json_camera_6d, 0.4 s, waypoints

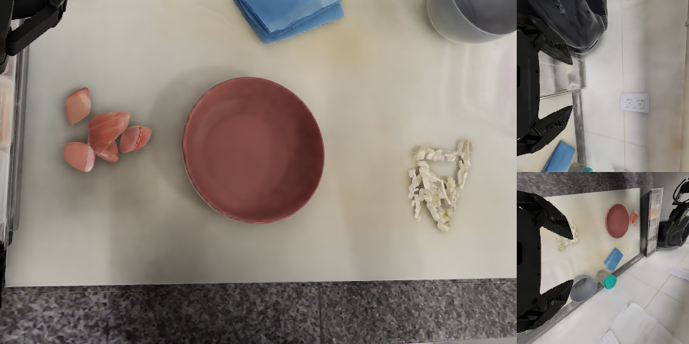R 344 -70 700, -70 -37 61, 50 -87 5, 95. L -237 -237 532, -3 -88 47, 93 14 33, 95. Camera 716, 34 -18 -92
{"right": {"position": [0.344, -0.070, 0.700], "rotation": [-0.508, -0.335, -0.794, 0.498, -0.866, 0.047], "gripper": 0.095}, "left": {"position": [-0.237, -0.237, 0.532], "rotation": [0.359, -0.448, -0.819, 0.933, 0.140, 0.333], "gripper": 0.095}}

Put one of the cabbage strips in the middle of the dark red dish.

{"right": {"position": [0.291, -0.042, 0.725], "rotation": [-0.769, 0.283, -0.573, -0.240, -0.959, -0.152], "gripper": 0.095}, "left": {"position": [-0.237, -0.237, 0.532], "rotation": [0.359, -0.448, -0.819, 0.933, 0.140, 0.333], "gripper": 0.095}}
